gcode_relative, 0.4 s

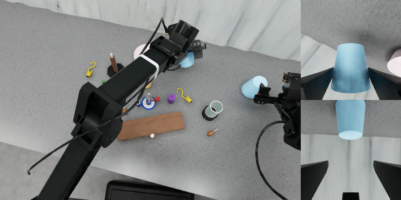R 458 -385 150, 86 -1 -51, 2 100 0, 75. L 570 -76 135, 57 -28 -77, -9 91 -39, 69. Camera 133 12 743, 36 2 -93, 11 -99 2

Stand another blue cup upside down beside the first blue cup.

T1 G91 G1 X0.0 Y0.0 Z0.0 A0.0 B0.0 C0.0 S75.8
T2 G91 G1 X-95.3 Y3.5 Z34.0 A-8.1 B31.3 C26.8 S51.5
